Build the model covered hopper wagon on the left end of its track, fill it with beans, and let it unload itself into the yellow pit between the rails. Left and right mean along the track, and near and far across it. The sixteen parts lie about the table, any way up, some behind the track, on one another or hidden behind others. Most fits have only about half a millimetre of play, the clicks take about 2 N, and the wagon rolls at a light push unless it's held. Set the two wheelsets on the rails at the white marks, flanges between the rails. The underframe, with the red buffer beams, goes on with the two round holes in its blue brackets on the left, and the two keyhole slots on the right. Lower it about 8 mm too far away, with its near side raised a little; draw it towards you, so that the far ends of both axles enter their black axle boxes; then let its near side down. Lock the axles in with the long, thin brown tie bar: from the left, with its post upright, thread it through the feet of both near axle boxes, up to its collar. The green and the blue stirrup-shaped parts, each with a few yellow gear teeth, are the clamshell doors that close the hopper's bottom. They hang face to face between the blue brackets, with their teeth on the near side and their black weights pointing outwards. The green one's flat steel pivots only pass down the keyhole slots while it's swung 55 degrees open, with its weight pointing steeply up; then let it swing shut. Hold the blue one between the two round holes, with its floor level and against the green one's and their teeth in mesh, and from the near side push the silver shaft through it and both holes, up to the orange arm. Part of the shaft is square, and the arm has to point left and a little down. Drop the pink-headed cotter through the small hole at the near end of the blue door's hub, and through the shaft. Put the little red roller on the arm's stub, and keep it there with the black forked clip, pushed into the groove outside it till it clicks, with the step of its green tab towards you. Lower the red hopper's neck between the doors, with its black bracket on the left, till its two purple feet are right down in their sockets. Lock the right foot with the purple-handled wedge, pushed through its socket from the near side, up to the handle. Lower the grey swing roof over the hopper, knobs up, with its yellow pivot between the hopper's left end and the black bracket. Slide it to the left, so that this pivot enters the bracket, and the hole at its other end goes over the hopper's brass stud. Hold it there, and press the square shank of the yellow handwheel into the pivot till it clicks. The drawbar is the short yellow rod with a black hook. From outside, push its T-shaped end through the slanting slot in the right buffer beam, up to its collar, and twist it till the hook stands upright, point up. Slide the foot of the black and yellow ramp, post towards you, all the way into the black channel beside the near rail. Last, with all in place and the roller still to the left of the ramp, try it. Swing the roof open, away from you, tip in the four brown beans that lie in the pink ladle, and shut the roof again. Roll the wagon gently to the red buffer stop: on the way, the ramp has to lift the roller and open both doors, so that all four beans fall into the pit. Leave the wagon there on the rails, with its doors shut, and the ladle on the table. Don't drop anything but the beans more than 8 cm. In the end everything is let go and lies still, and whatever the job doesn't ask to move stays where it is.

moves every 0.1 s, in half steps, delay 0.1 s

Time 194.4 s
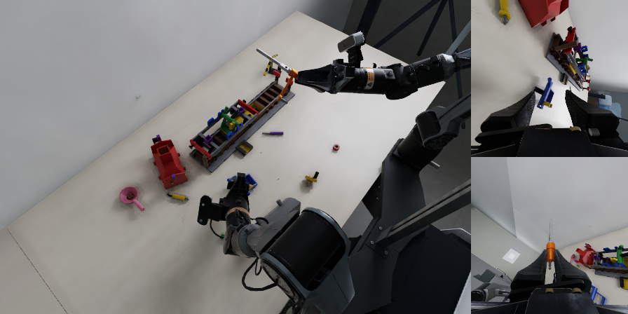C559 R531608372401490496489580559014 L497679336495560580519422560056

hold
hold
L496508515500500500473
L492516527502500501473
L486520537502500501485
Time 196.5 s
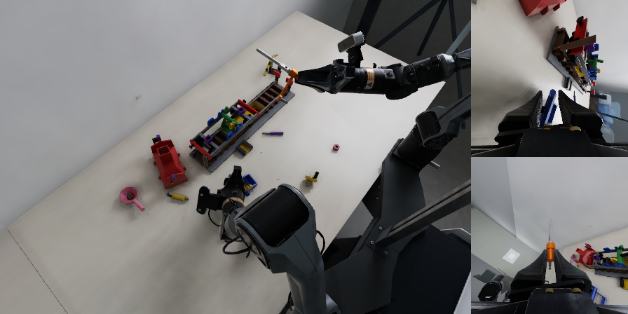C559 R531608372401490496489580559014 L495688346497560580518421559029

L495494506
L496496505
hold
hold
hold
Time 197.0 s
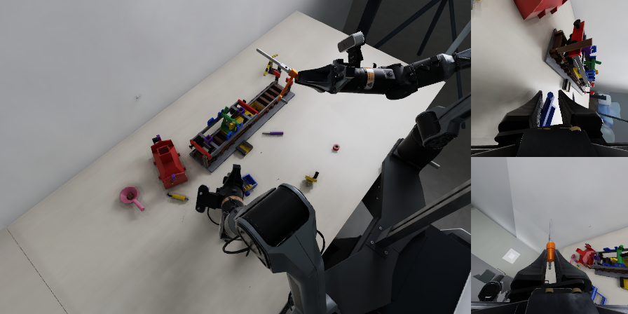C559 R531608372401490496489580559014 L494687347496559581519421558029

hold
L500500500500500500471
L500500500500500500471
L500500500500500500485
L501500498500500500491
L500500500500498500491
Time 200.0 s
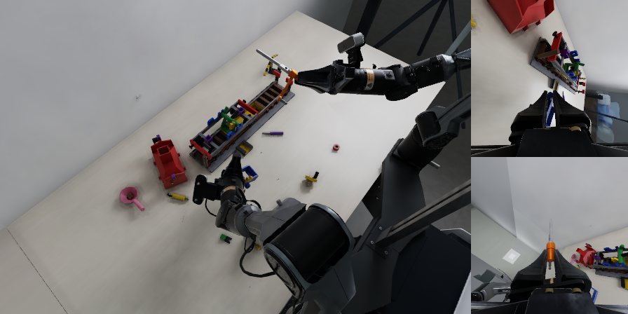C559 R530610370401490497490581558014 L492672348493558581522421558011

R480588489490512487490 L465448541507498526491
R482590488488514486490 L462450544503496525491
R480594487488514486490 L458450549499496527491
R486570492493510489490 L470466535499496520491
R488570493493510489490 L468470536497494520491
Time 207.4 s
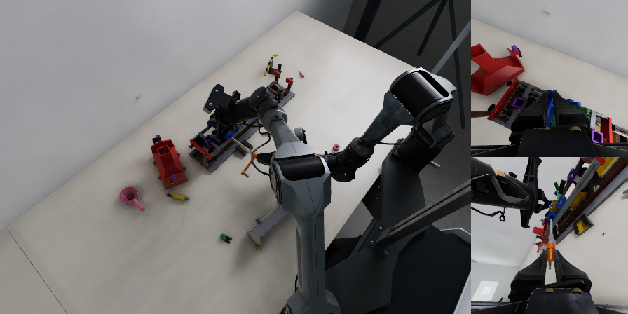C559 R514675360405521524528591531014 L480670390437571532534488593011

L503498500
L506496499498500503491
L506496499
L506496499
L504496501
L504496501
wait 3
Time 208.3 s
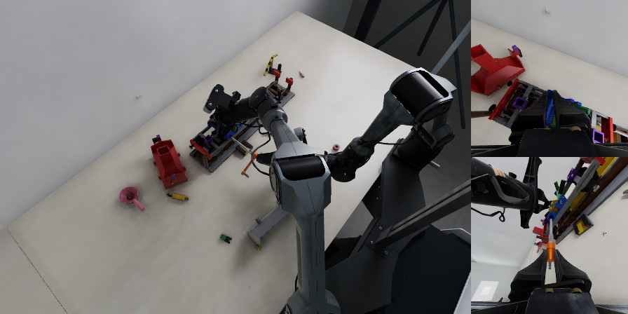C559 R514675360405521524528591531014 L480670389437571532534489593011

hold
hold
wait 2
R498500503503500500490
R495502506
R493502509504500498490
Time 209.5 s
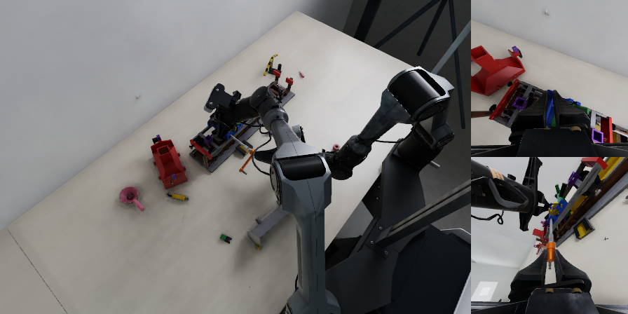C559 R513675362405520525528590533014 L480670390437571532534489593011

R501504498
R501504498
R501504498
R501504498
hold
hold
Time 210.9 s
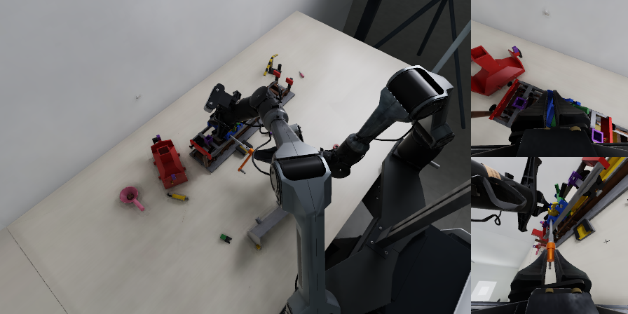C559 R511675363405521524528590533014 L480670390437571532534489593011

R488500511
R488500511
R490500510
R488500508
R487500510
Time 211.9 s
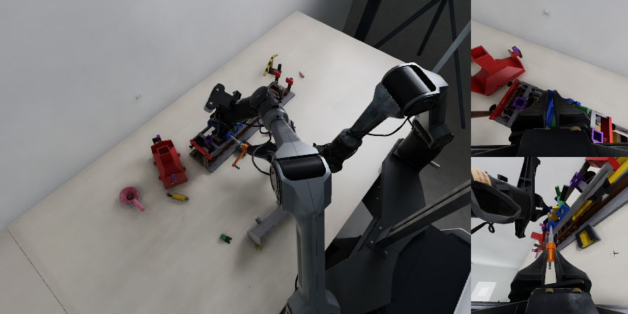C559 R507675367405521524529590533014 L480670390437571532534489593011

R488500511
R490500510
R490500510
R487500510
R487500510
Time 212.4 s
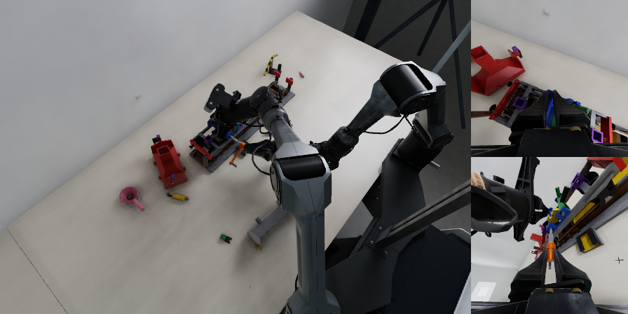C559 R505675368405521524529590533014 L480670390437571532534489593011

R487500510
R488500511
R490500510
R490500510
R487500510
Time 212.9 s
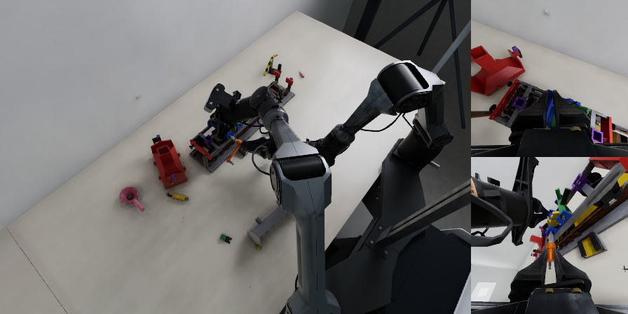C559 R503675370405521524529590533014 L480670390437571532534489593011

R488500508
R492500507
R496500502
hold
hold
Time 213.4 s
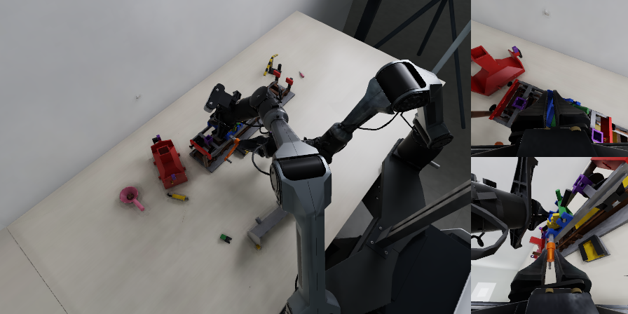C559 R501675372405521524529590533014 L480670390437571532534489593011

R495500503
R491500508
R490500510
R488500511
R488500511
R487500513
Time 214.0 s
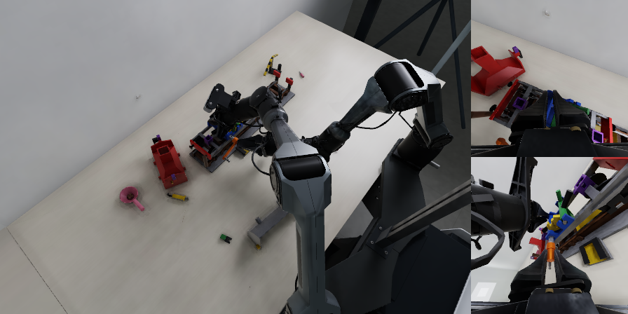C559 R500675373405521524529590533014 L480670390437570532534489593011

R487502513
R488502511
R488500511
R488500511
R491500508
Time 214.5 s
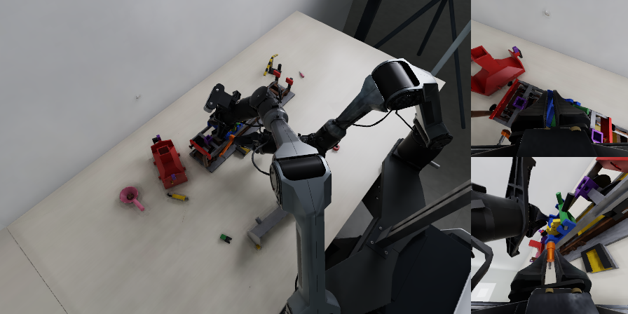C559 R497675375405521524529590533014 L480670390437570532534489593011

R492500507
R498500503
R498500503
R498500503
R498500503
R498500503
R498500503
L500500500500500500514
R498500503 L500500500500500500514
R498500503 L500500500500500500511
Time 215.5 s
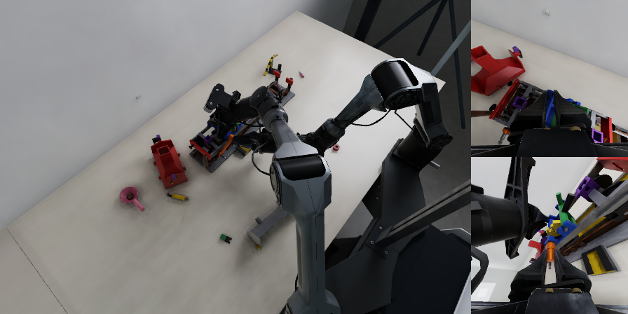C559 R497675375405521524529590533014 L480670390437570532534489593023

R499502504
R499500504
R501500506
R501500506 L502496497
R501500506 L511490493
R501500506 L520480488
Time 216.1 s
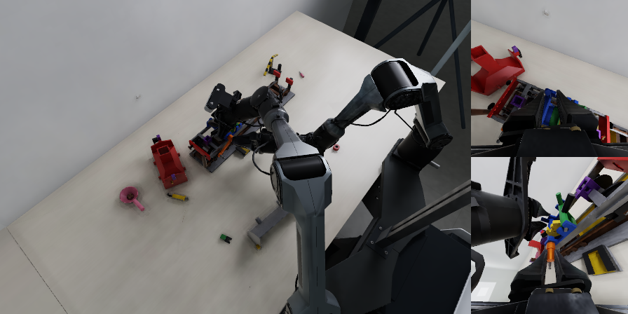C559 R496675375405522524529590533014 L481669390437570532534488593023

R501500506 L528474481
R501500506 L534470476498498499500
R501500506 L537468476
R500500503 L525480482
R500500503 L514494486
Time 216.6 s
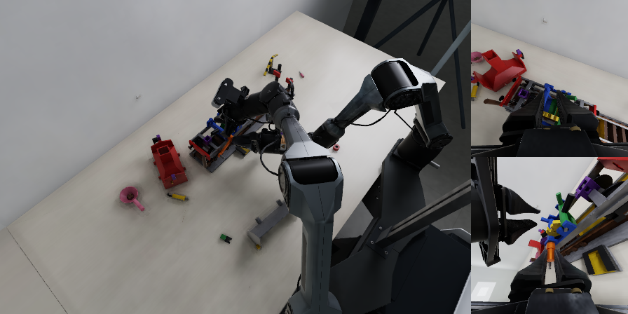C559 R496675375405522523529590533014 L486662388436570533536488593023

R500500503 L506506489
R500500503 L502512491
R500500503 L501510493
R500500503 L501510493
R499500504 L501510493
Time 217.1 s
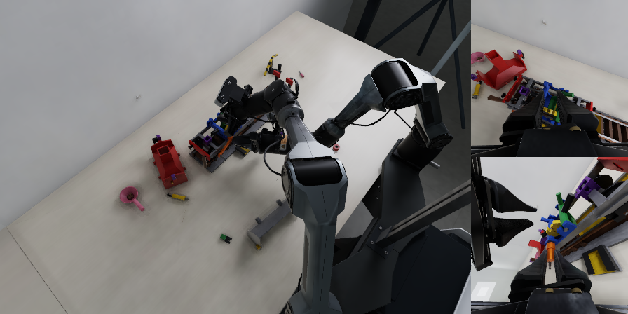C559 R496675375405522523529590533014 L488661387436570533536488593023

R499500504 L499508494
R502500504 L500504497
R501500506
R499500504
R501500506
R500500503500500500514
R499500504500500500514
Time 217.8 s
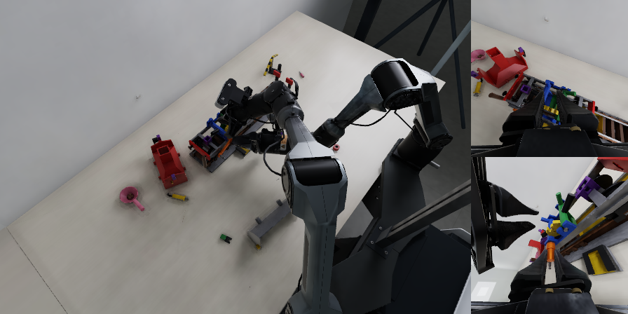C559 R496675375405522523529590533016 L488662386437571532535489593023

R502500504500500500511
R502500491
R502500481
R502500484
R503502487
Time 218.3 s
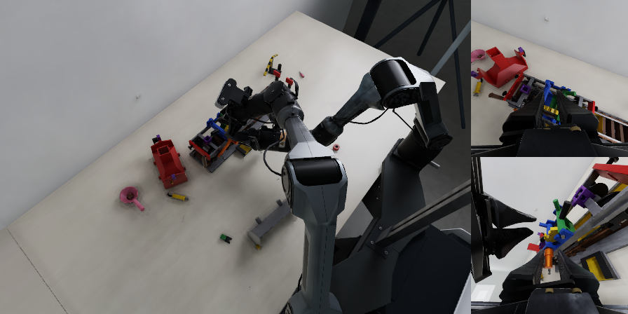C559 R496675378406521525529590532026 L488662386437571532535489593023

R511500486
R520498485
R530494488
R533484491
R532484495
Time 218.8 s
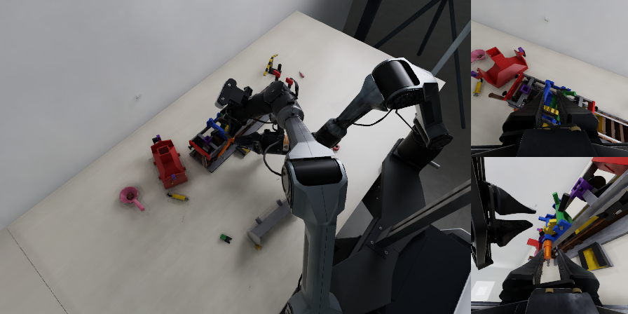C559 R500676374405523523530589534026 L488662386437571532535489593023

R528484500
R524482502
R522484502
R519484502
R519484502
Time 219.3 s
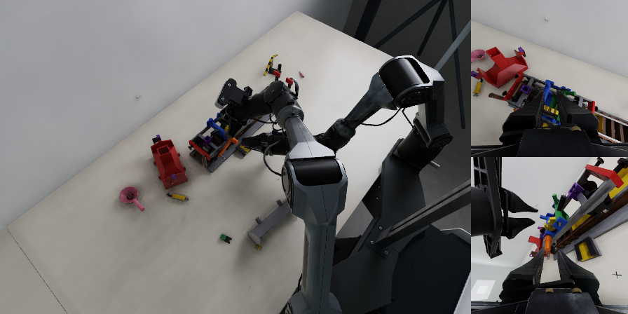C559 R505675373405523522530589534026 L488662386437571532535489593023

R520486503
R515486504
R509488505
R505488507
R503488505
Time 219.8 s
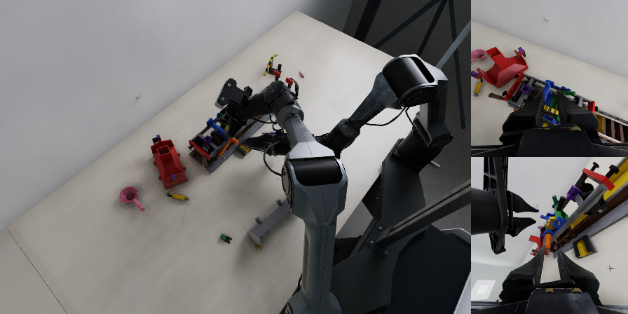C559 R507674372405523523530589534026 L488662386437571532535489593023

R503488505
R502488507
R503492505
R502496504
hold
hold
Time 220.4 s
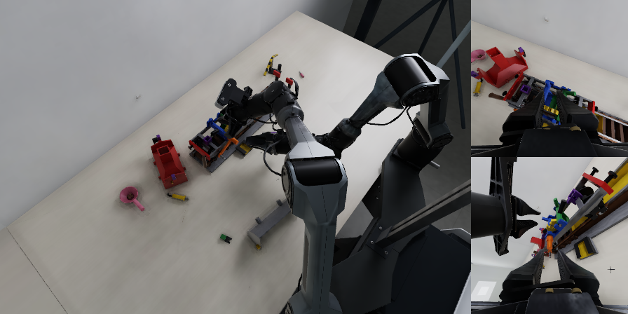C559 R507673373405521524529590533026 L488662386437571532535489593023

hold
R512496527498506496530
R522492556501510493530
R530492578502512488516
R526500564502510488500
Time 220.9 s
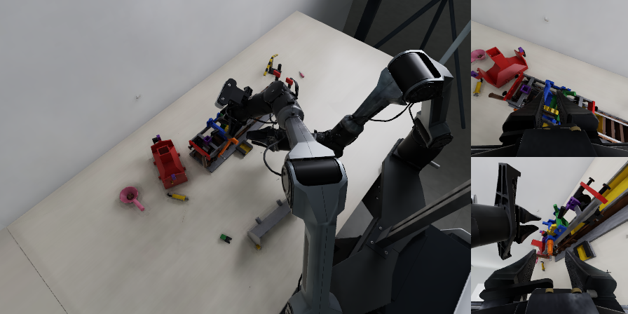C559 R509671377406522527530590532055 L488662386437571532535489593023

R525504561503508487500
R530502562501508486500
R534500576502510484500
R524504553502506488500
R524504553503506487500
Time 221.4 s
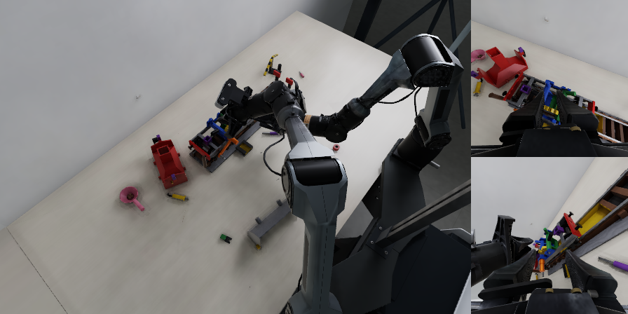C559 R516669393411527536538588528055 L488662386437571532535489593023

R527504560501506486500
R534500576502510484500
R526504554503506487500
R526504554503506487500
R529502559501506486500
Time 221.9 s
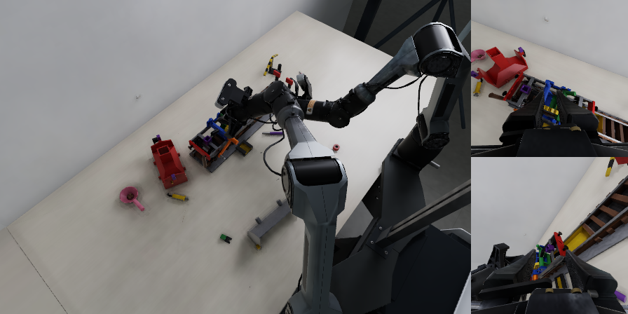C559 R521667405415532542545586526055 L488662386437571532535489593023

R535500574502510484500
R524504553501506486500
R526504551501506486500
R528502558501506486500
R532496575501510486500
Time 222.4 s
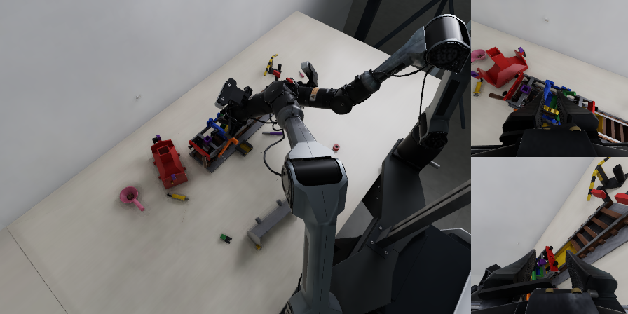C559 R527666418421537548552582522055 L488662386437571532535489593023

R522496556502506488500
R518492558503504487500
R517490565504502485500
R520486580504504483500
R513490557503502487500
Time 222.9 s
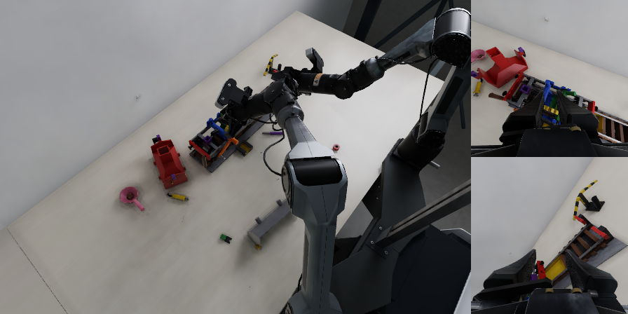C559 R533665430427542553559579519055 L488662386437571532535489593023

R513490557505494478500
R518488563508486468500
R516490554507486472500
R521498545508484468500
R526508538508484461500
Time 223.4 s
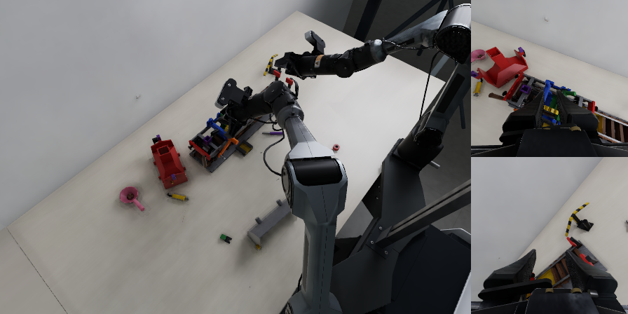C559 R536662442431552551569568525055 L488662386437571532535489593023

R536524539506484454500
R544536538506486451500
R552546537504488450500
R558556536503488448500
R565560537501492447500
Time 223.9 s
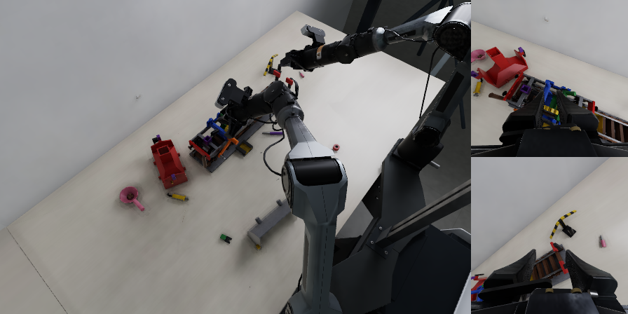C559 R544668449444568547583545534055 L488662386437571532535489593023

R570558538503494448500
R571552539502498453500
R568544537501500457500
R557538531500500464500
R550532524499502469500
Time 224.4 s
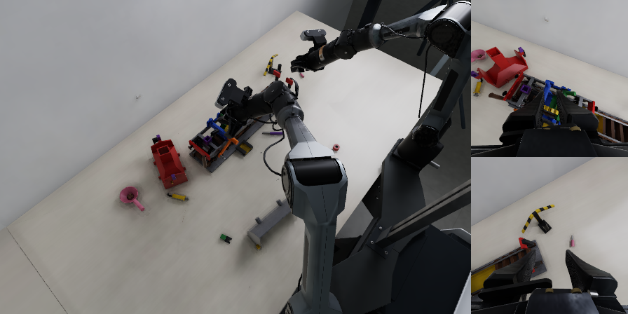C559 R556676454464581546591519538055 L488662386437571532535489593023

R542530521500502474500
R537526517499502479500
R533524516499502482500
R530520514498502483500
R527520514498502486500
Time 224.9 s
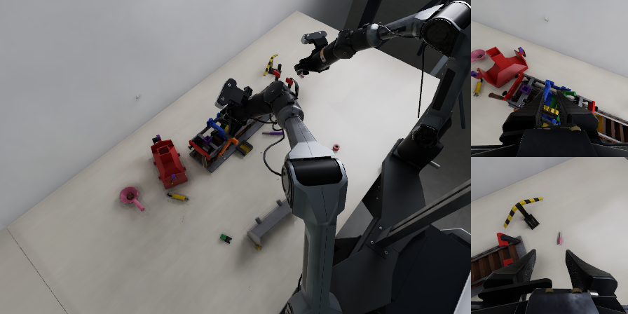C559 R561680456473584546592509539055 L488662386437571532535489593023

R527518514498504486500
R527518514498502486500
R526516513498502486500
R518512512499502489500
R514510511500502490500
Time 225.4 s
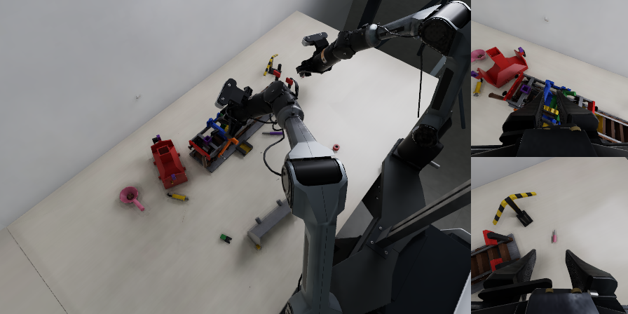C559 R564682457477586545592505538055 L488662386437571532535489593023

R512508510499502492500
R512506510501502493500
R511506509501502493500
R509506507
R506504505
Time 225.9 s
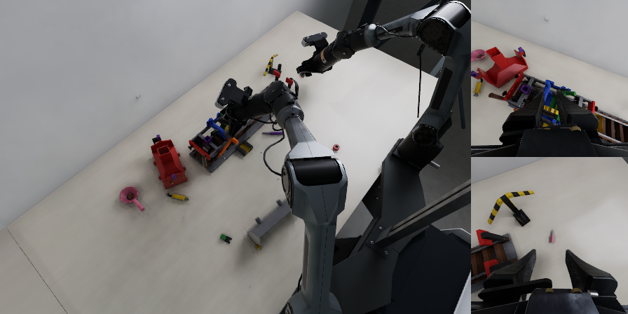C559 R565683458480587546592502538055 L488662386437571532535489593023

R503502502
hold
hold
hold
R494510511499498502472
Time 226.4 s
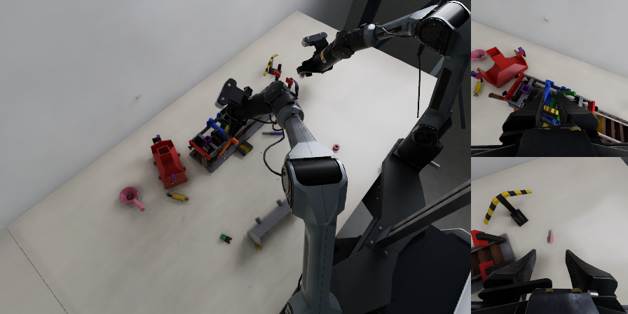C559 R566683458481587546593501537055 L488662386437571532535489593023

R488522521499498502472
R485530529499498502484
R483530527
R484520520
R485516516
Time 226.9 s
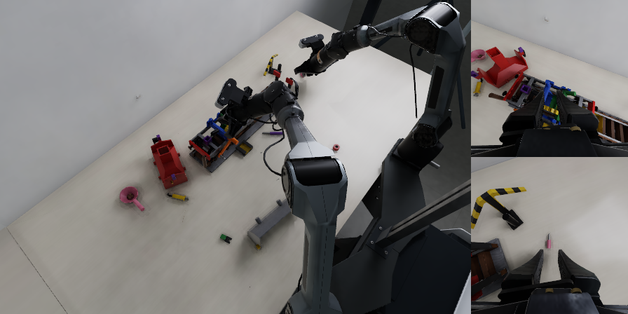C559 R565689462482588545593500536028 L488662386437571532535489593023

R484514513
R484514513
R487508510
R488506508
R488506508
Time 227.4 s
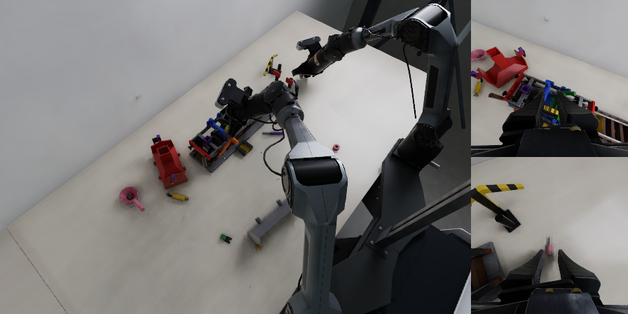C559 R564692464482588544593500537028 L488662386437571532535489593023

R487510510
R487512510
R489506507
R491500505
R492496504
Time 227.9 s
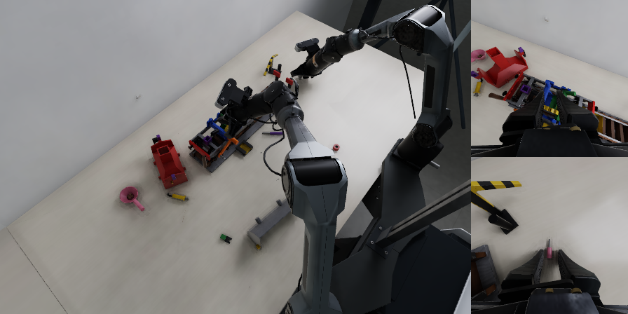C559 R563695466482588545593500537028 L488662386437571532535489593023

R490496503
R490496503
R490496503
R492498501
R494498501
hold
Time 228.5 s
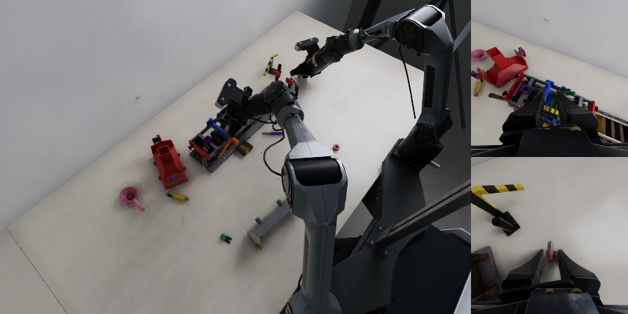C559 R562694466480587545593502538028 L488662386437571532535489593023

hold
hold
R500500500500500500472
R500500500500500500472
R500500500500500500487
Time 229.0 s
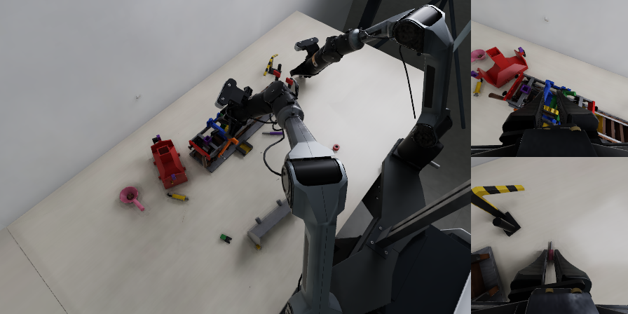C559 R562694466480587545592502538007 L488662386437571532535489593023

R500500500500500500493
R500500500500500500493
R500500500500500500493
R501490498
R502482497
R501462496
R501442496
R501426496
